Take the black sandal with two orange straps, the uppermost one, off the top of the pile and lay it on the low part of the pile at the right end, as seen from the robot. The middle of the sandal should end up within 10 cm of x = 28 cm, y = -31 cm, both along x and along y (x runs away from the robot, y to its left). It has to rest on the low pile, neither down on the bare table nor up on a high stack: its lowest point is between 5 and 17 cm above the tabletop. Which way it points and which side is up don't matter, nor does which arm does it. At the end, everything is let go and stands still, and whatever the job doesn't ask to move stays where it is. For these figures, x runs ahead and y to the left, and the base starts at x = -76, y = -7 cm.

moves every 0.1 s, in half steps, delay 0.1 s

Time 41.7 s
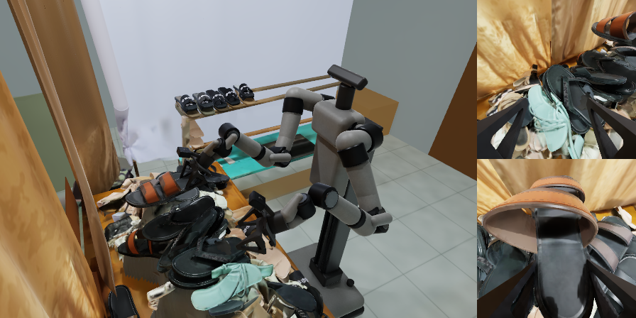C534 R446673465432567468460503592071e541673509 L497662392411545501506509599089e608677421

R475500576
R475494578503504499490
R485494552
R485498552
R484494560503502497490
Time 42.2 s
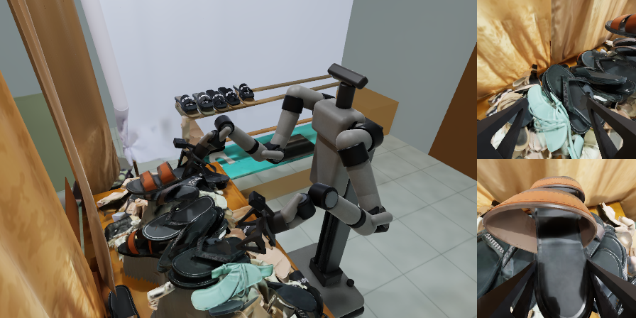C534 R442674480433568470462503592071e535675519 L497662392411545502506509599089e608677421

R471496592507508499490
R478498571509508499490
R483502558507504499490
R483500562505502498490
R475500589507508499490
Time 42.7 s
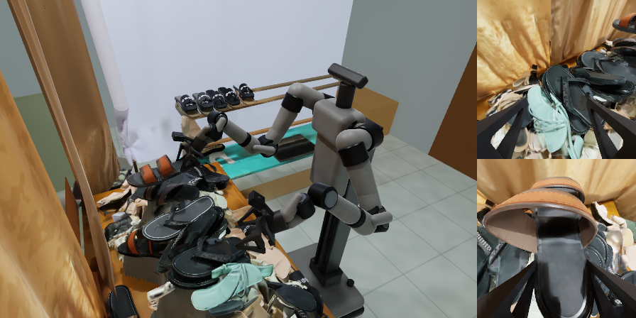C534 R438673492434569471462502593071e530675532 L497662392411545502506509599089e608676421

R481502568507508499490
R486500557505504498490
R483502562503504497490
R476504587507508499490
R483504562505506498490
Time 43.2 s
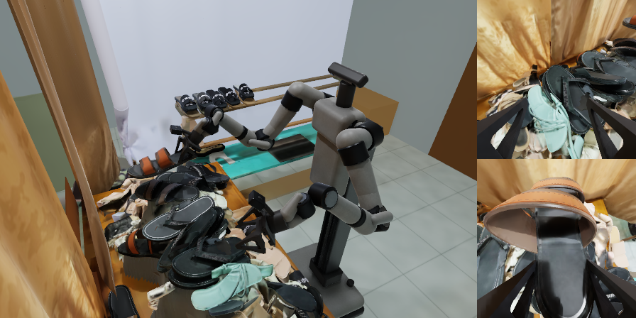C534 R433674510433571477467499594071e527673544 L497662392411545502506509599089e609676422

R487504553
R485504563503504497490
R478504588505508498490
R483500562504506500490
R486504557503504499490
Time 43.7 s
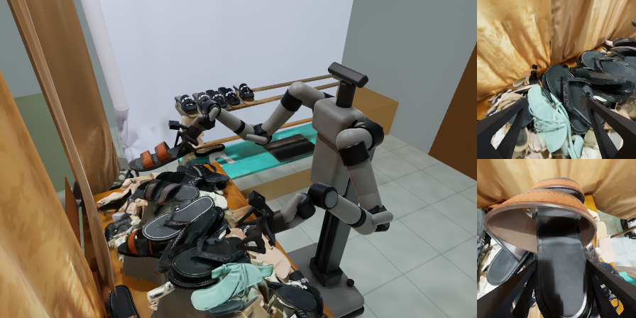C534 R430676524434573481469497595071e526671554 L497662392411545502506509599089e609676422

R485506565
R480510587504506500490e502490544
R486510566505508498490e503496525
R491516559503506497490
R489518565503504497490
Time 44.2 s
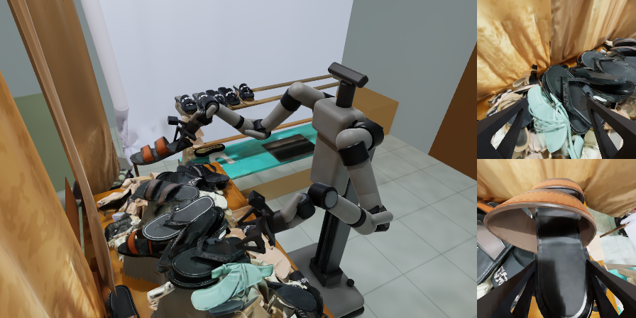C534 R427677534434573482470496595071e526670562 L497662392411545502506509599089e609676422

R484522588505506498490
R491516565503506497490
R492522557
R489530558503504499490
R488540579505506498490
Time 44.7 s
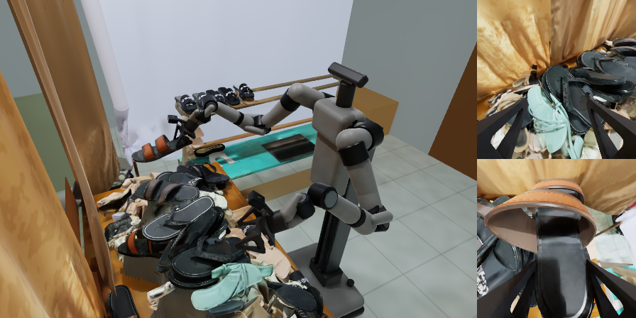C534 R424681546435574483470495595071e527668570 L497662392411545502506509599089e608676422

R491552576503506497490
R494560569
R494564562
R496568552
R499574545503504497490e518508520
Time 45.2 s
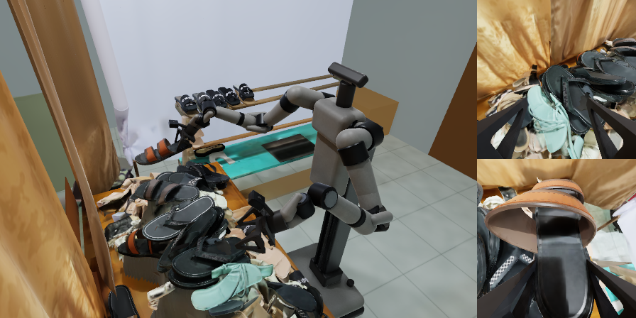C534 R422697561435575485472495596071e531669578 L497662392411545502506509599089e608676422

R500572532e516508515
R501544524
R504546521
R501556518
R502568516
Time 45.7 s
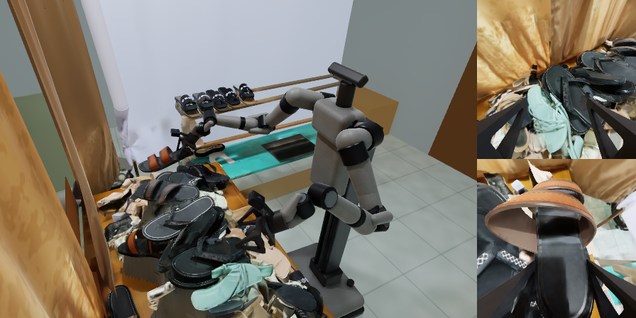C534 R421709564434574486472494596071e534672579 L497662392411545502506509599089e608676422

R508556512
R507546509
R503536510
R498528510
R503530510
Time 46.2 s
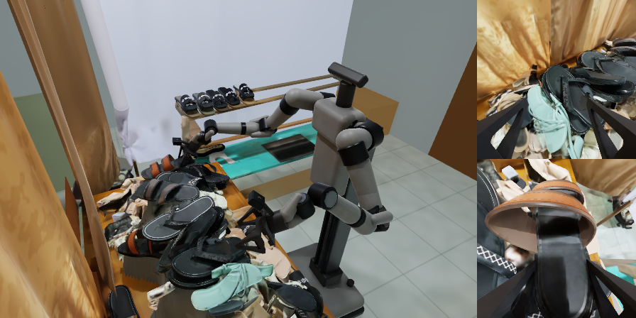C534 R422721564435575486472494596071e535674578 L497662392411545502506509599089e608676422

R505528509
R504522510
R502518512
R500516511
R501516507
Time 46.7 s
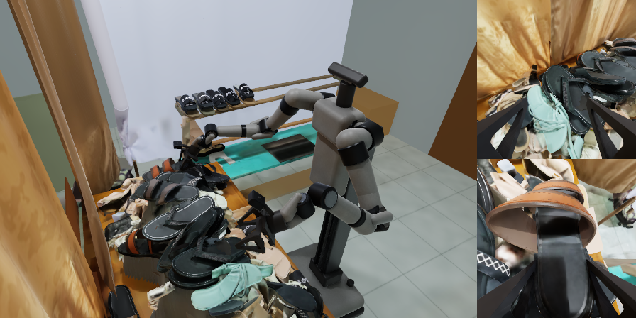C534 R422726564435575486473494596071e536676577 L497662392411545502506509599089e608676422

R501516507
R501510509
R501504509
R502500512
R500500511
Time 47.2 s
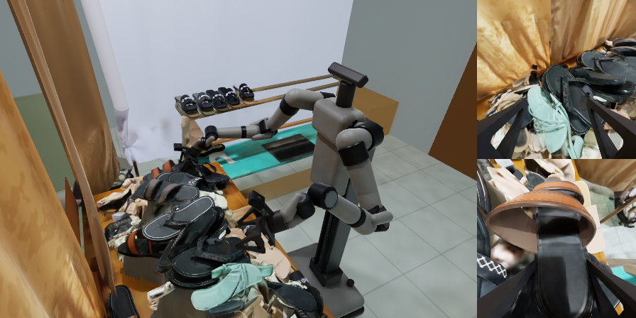C534 R423729564436575486473494596071e536676576 L497662392411545502506509599089e608676422

R501502507
R502500505
R500498504
R500500504
R499496504
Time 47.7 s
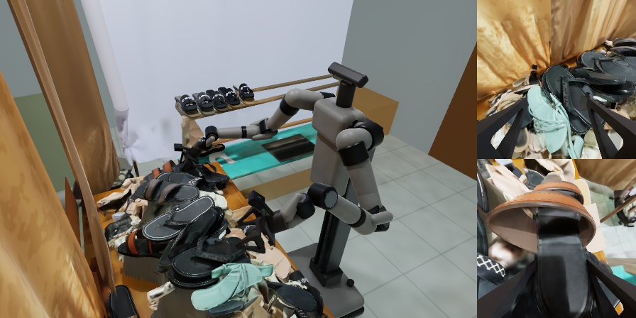C534 R423729565436576487473494596071e536676576 L497662392411545502506509599089e608676422

R499494502
R499496502
R499496502
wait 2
R500498500499500502520
R500498500500500500520
R500498500500500500518
hold
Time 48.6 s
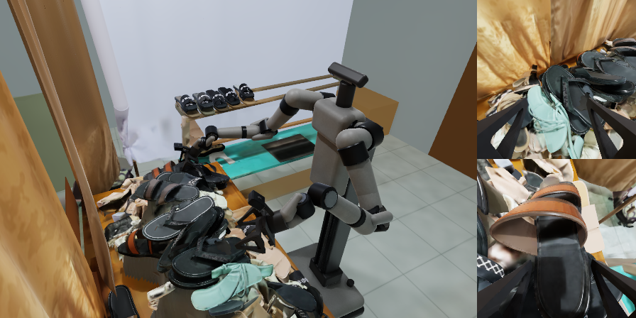C534 R423728565435575487473494596089e536676576 L497662392411545502506509599089e608676422

hold
hold
hold
R514484503
R527464507
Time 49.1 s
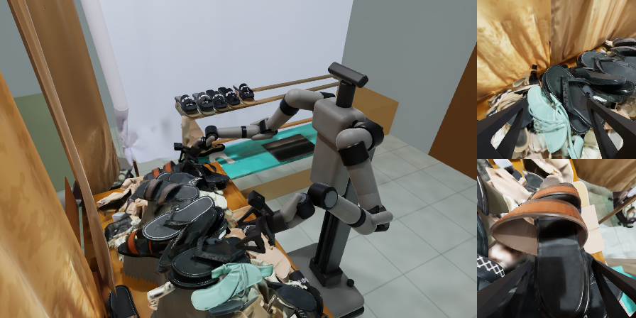C534 R423727565436575486473494596089e537677578 L497662392411545502506509599089e608676422

R535444514
R543446522
R543442522
R537436519
R523462513
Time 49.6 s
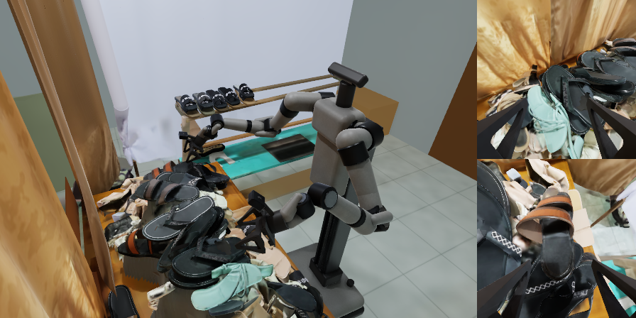C534 R431710568435575486473494596089e542678584 L497662392411545502506509599089e608676422

R510492506
R508512501
R507510499
R505508498
R504508500
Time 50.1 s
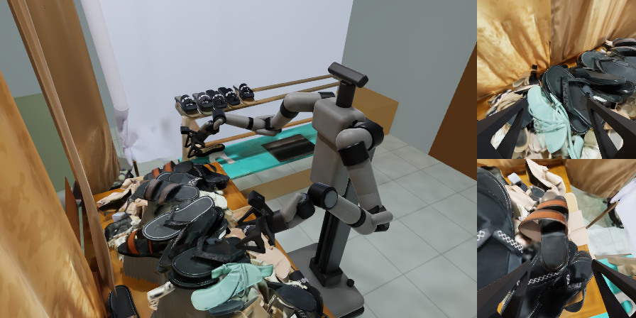C534 R432708569434574487473493596089e543677585 L497662392411545502506509599089e608676422

R503506499
R503504499
hold
hold
hold
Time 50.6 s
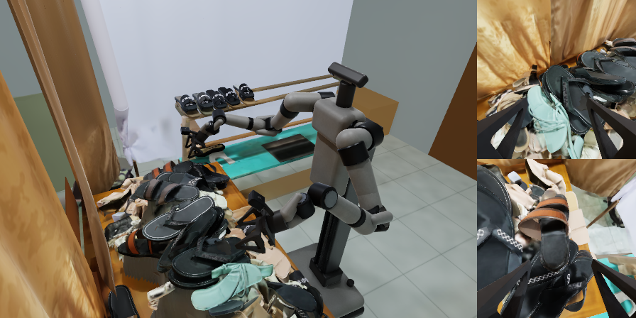C534 R432709569435575487473494596089e543678585 L497662392411545502506509599089e608676422

hold
hold
hold
hold
hold
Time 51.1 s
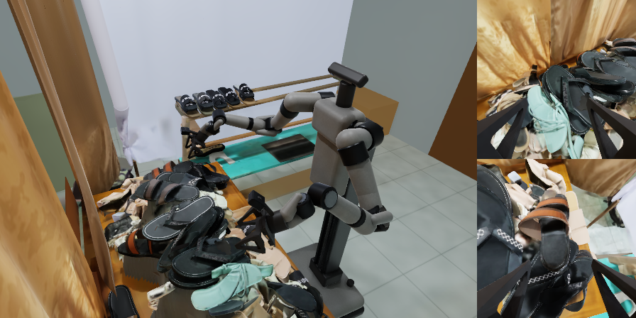C534 R433709569435575487473494596089e543678585 L497662392411545502506509599089e608676422

hold
hold
hold
hold
hold
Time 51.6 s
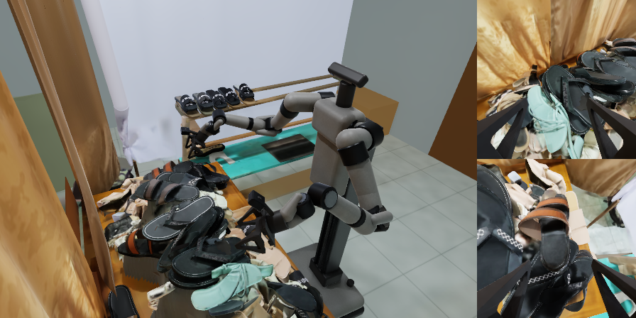C534 R433709569435575487473494596089e543678585 L497662392411545502506509599089e608676422

hold
hold
hold
hold
hold
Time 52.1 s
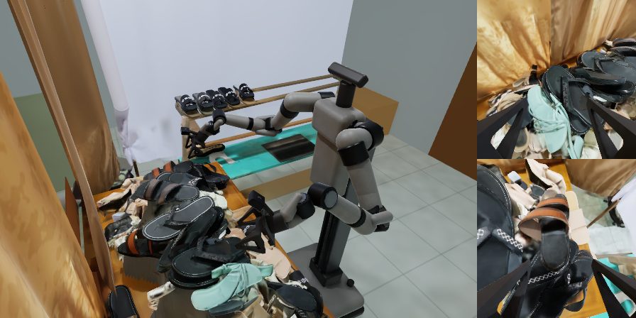C534 R433709569435575487473494596089e543678585 L497662392411545502506509599089e608676422

done
